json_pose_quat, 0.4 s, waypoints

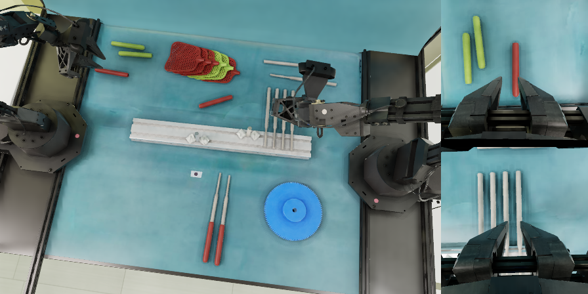R 133 -199 66, 41 6 -91, -3 -100 -8, 18. L 226 358 57, 8 -56 -83, -99 8 -14, 20. Camera -239 -27 897, 29 2 -96, 11 -99 1
{"right": {"position": [0.133, -0.199, 0.066], "rotation": [0.038, -0.977, 0.024, -0.210], "gripper": 0.018}, "left": {"position": [0.226, 0.358, 0.057], "rotation": [0.164, 0.634, -0.715, 0.246], "gripper": 0.020}}

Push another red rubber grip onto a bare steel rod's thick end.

{"right": {"position": [0.134, -0.203, 0.058], "rotation": [0.027, -0.976, 0.017, -0.214]}, "left": {"position": [0.227, 0.358, 0.057], "rotation": [0.165, 0.633, -0.715, 0.246], "gripper": 0.019}}
